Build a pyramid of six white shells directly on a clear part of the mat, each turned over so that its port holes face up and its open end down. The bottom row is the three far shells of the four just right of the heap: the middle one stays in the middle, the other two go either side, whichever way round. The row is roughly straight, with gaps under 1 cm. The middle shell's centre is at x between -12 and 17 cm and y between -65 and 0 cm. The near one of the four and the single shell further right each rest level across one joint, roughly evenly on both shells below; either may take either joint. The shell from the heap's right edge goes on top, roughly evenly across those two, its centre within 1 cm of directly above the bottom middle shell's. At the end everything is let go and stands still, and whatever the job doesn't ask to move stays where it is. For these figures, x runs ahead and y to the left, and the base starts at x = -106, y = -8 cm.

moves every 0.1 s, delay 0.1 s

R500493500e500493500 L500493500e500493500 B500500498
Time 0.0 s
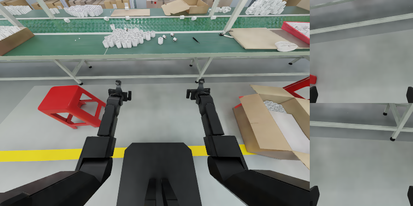C560 R571629353510552585599487497099e576607235 L437630353493553585599516498099e429607235

R499484501e499486501 L502486499e500486499
R499477501e499479501 L502479499e500479499
R499472501e499474501 L502473499e500474499
R499468501e499469501 L501469499e500469499
R500465500e500465500 L501466499e500465499
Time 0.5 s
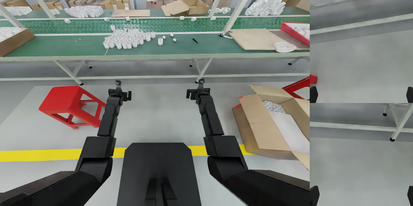C560 R573628351510553584599487497099e578606233 L438629350493553584599516498099e430606233

R499462500e500462500 L501462500e501462499
R500458501e499458500 L501458501e501458499
R500457501e499454500 L500457501e500454499
R500457501e499450499 L500456501e501450499
R499456501e498446499 L501456502e502446499
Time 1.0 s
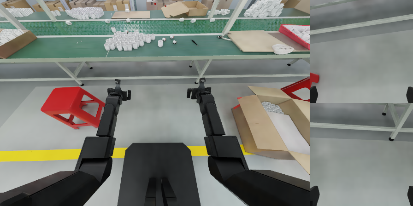C560 R578623350511554584599487496099e583604233 L442624350492554584599517498099e434604233

R499456502e496442499 L502456502e504443499
R498456503e495439499 L502456502e505439499
R498455503e494435499 L502455502e506435499
R499461503e493438498 L503462502e507438498
R499468503e492442497 L503469503e508442498
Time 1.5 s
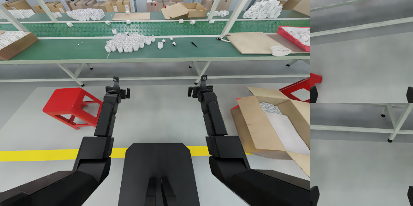C560 R574620353510554584599487497099e582605236 L439621351491554584599517499099e431605235

R499468502e492438497 L502469502e508438497
R500471501e492441497 L502471501e508441497
R499467501e492437497 L503467501e508437497
R499470501e492440497 L502470501e508440497
R499466502e492436497 L502467501e509436497
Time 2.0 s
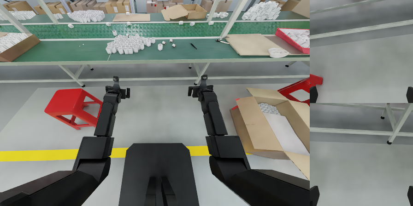C560 R575622355509554584599487498099e584607238 L440623352491554584599517500099e433607235

R499469502e492439497 L501470501e509439497
R499472502e492442497 L501472502e509442497
R499468502e492438497 L501468501e509438497
R499471501e492441497 L501471501e509441497
R499467501e492437497 L501467501e509437497
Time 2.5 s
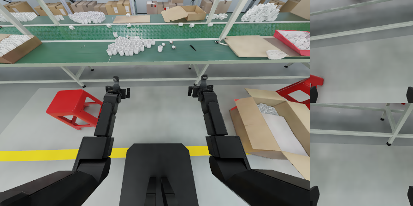C560 R577619354510553584599487497099e584605237 L442620353492553584599517499099e433605236

R499471501e492440497 L501471501e509440497
R499466502e492436497 L501466502e509436497
R499469501e492439497 L501470501e509439497
R499472502e491442497 L501472502e509442497
R499468502e491438497 L501469501e509438497
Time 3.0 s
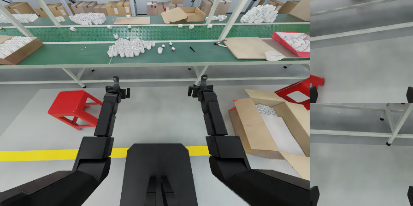C559 R577620352510553584599487496099e584606235 L442621351492553584599517499099e433605235

R499472501e492441497 L501471501e509441497
R499467501e491437497 L501467501e509437497
R499471501e491440497 L501471501e509440497
R499466502e491436497 L501466501e509436497
R499469501e491439497 L501470501e509439497
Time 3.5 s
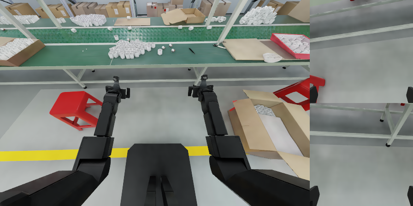C559 R573620353510554584599487496099e580605237 L438621352492554584599517499099e429605236

R499472502e491442497 L501473501e509442497
R499468502e491438497 L501469501e509438497
R499472501e491441497 L501472500e509441497
R499467501e491437497 L501468501e509437497
R499470501e491440497 L501471501e509440497
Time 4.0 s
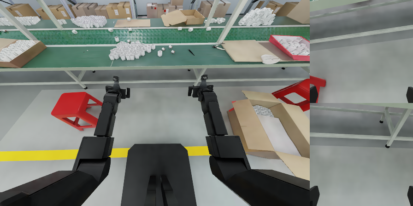C560 R574620352511553584599487495099e580606235 L439621352493553584599517498099e429605236

R499466502e491436497 L501467501e509436497
R499469502e491439497 L501470501e509439497
R499472502e491442497 L501473501e509442497
R499468502e491438497 L501469501e509438497
R500471501e492441497 L501472501e509441497
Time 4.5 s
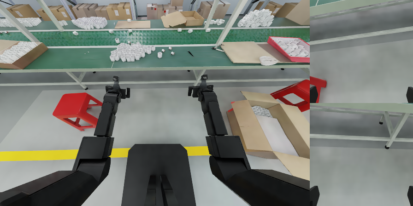C560 R575617352510553584599487497099e583602235 L440618351492553584599517499099e431602234

R499469502e491439497 L501469501e509439497
R499473501e491442497 L501473501e509442497
R499475501e492445497 L501475501e509445497
R499478501e491448497 L501479500e509448497
R499481500e491451497 L501482500e509451497
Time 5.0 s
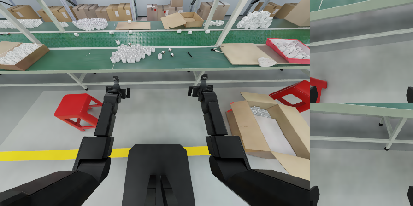C560 R572618355509551585599487497099e579604238 L437620354492552585599517499099e428604237

R500484500e492454497 L502483499e508454497
R500485500e493457498 L501483499e508457497
R499484500e493460498 L502483499e508460497
R499484499e493463498 L502484499e507463498
R499483500e494465498 L502483499e507466498
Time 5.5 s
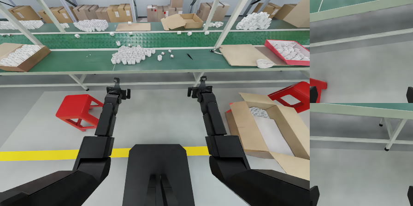C560 R574624353509552585599487497099e581606235 L440625353493552585599516498099e430606235

R501482500e495468499 L501484499e506468498
R501483500e496471499 L500484499e505471498
R500483500e497473499 L500485498e503473498
R499483500e498476499 L500485498e502476498
R500483500e499479499 L500484499e501479499
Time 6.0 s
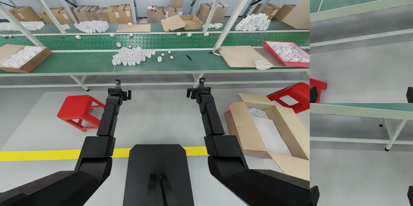C559 R577628351510552585599488496099e582608233 L442630351493553585599516497099e433607233

R500484500e499482499 L500484500e501482500
R500487500e499485499 L500486501e501485500
R500490500e499488499 L500489501e501488500
R500493500e499491499 L501492501
R500495500 L501495501
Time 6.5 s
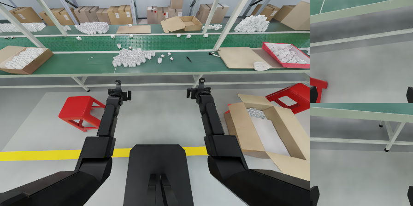C560 R573627352509552585599488497099e580607234 L438629349492553584599516499099e432607231

R500498500 L501497501
L501498501
L501498501
L500498501
hold
hold
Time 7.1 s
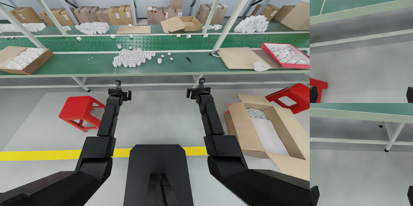C560 R573627352509552585599488497099e580607234 L439630349492553585599516499099e432607232

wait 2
B505499500
B510499501
B515498500
B518498500
B520497500
B520497500
B520496500
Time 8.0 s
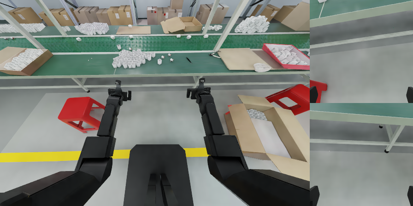C560 R573623355510552585599488496099e578603238 L439625354493553585599516498099e431603237

B520496500
B520496500
B520496500
B520496500
B520496500
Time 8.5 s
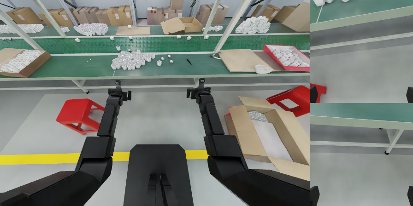C560 R573626356508552585599488498099e579605238 L438628353492553585599516499099e432605235

B520496500
B520497500
B520497500
B520497500
B520496500
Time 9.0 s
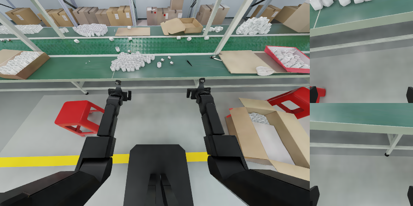C560 R569628358509552585599488497099e574608240 L434630356493553585599516498099e427608239

B520496500
B520496500
B520496500
B520496500
B520496500
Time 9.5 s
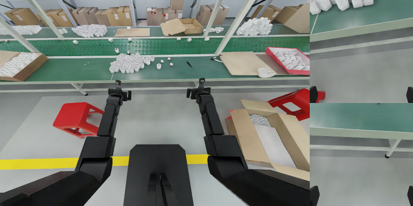C560 R571625356510552585599488496099e576605238 L437628355493553585599516498099e429605237

B520496500
B520497500
B520497500
B520497500
B520496500
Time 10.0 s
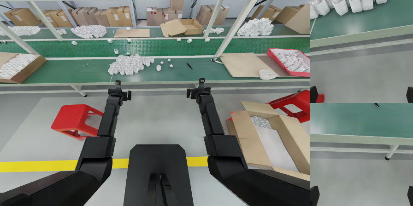C560 R575627354509552585599488497099e581607236 L441630352493553585599516498099e433607234

B520496500
B520496500
B520496500
B520496500
B520496500
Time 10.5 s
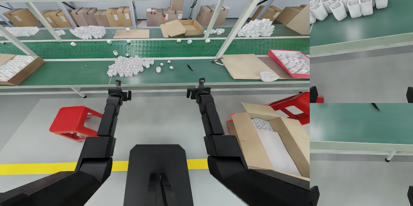C560 R576626351510552585599488496099e581606233 L442628350493553585599516498099e433606233

B520497500
B520497500
B520497500
B520496500
B520496500
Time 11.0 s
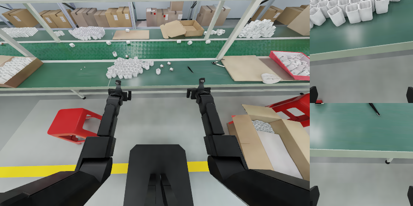C559 R579623356509552585599488497099e584603238 L444625354493553585599516498099e437602236

B520496500
B520496500
B520496500
B520496500
B520496500
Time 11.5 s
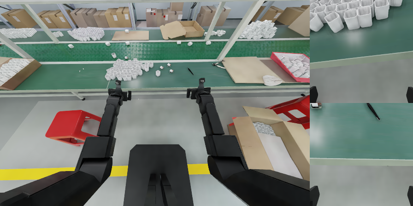C560 R574625354510552585599488496099e579605236 L440627353493553585599516498099e431605235

B520497500
B520497500
B520497500
B520496500
B520496500
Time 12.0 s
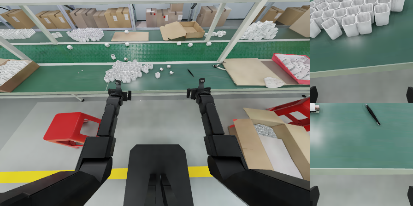C560 R573628355509552585599488497099e579607237 L439630354493553585599516498099e431607236

B520496500
B520496500
B520496500
B520496500
B520496500
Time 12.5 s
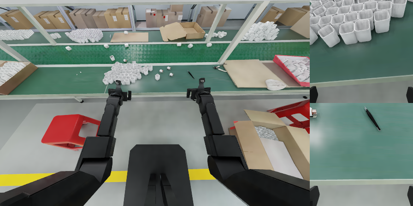C560 R575624357509552585599488497099e581604239 L441627356493553585599516498099e433604238

B520497500
B520497500
B520497500
B520496500
B520496500
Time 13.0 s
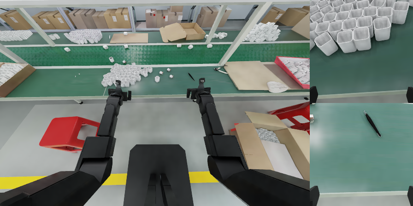C560 R571628352509552585599488497099e576608234 L436630350493553585599516498099e429608233

B520496500
B520496500
B520496500
B520496500
B520496500
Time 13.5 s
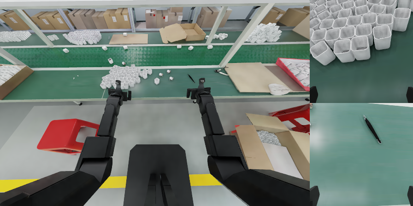C559 R573626355509552585599488497099e579606237 L439628353493553585599516498099e431606235

B520497500
B520497500
B520497500
B520496500
B520496500
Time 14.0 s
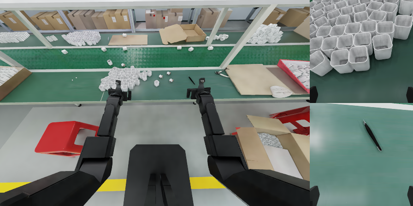C560 R575624356509552585599488498099e581604238 L440626353492553585599516499099e434603236

B520496500
B520496500
B520496500
B520496500
B520497500
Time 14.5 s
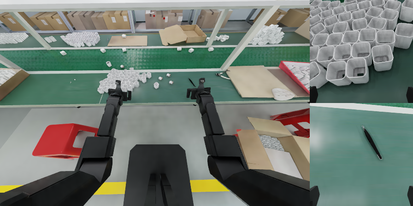C560 R575632357509552585599488497099e580612239 L440634356493553585599516498099e432612238

B520497500
B520497500
B520496500
B520496500
B520496500
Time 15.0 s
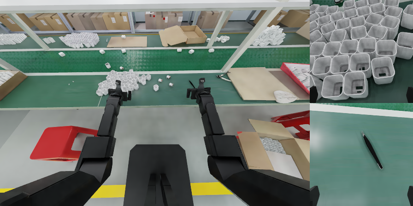C560 R572629355509552585599488497099e578609237 L438632354493553585599516498099e430609236

B520496500
B520496500
B520496500
B520496500
B520497500
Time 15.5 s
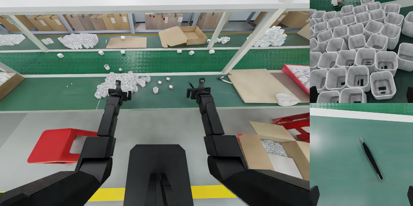C560 R576624354510552585599488496099e581604236 L441626353493553585599516498099e433603235

B520497500
B520497500
B520496500
B520496500
B520496500
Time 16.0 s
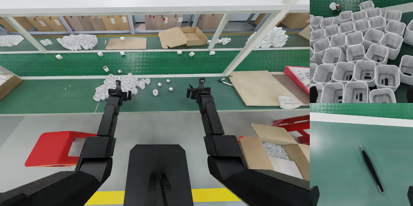C560 R573625356510552585599488496099e577605238 L438627355493553585599516498099e430604238

B520496500
B520496500
B520496500
B520496500
B520497500
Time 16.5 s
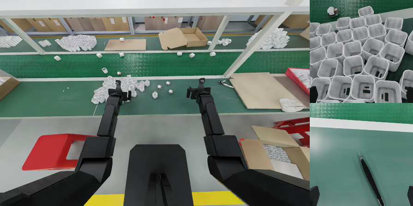C560 R574628354509552585599488497099e580608236 L439630352493553585599516498099e432608234

B520497500
B520497500
B520496500
B520496500
B520496500
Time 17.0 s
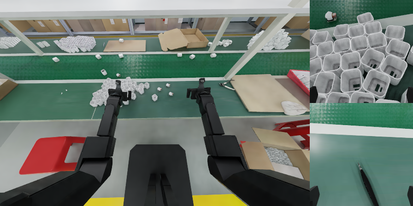C560 R573625350509552585599488497099e579604232 L439627348493553585599516499099e432604230

B520496500
B520496500
B520496500
B520497500
B520497500
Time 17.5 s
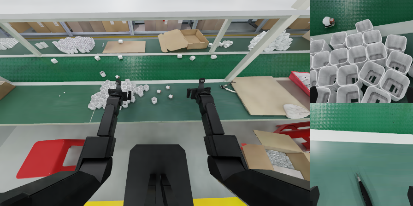C561 R573629352510552585599488496099e578609234 L439631351493553585599516498099e431608233

B520497500
B520496500
B520496500
B520496500
B520496500
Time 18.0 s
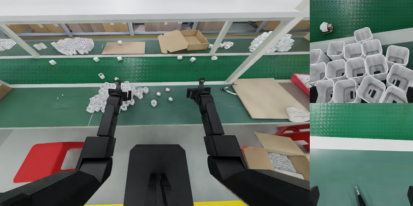C560 R579626354510552585599488497099e584606236 L444628353493553585599516498099e436605235

B520496500
B520496500
B520496500
B520497500
B520497500
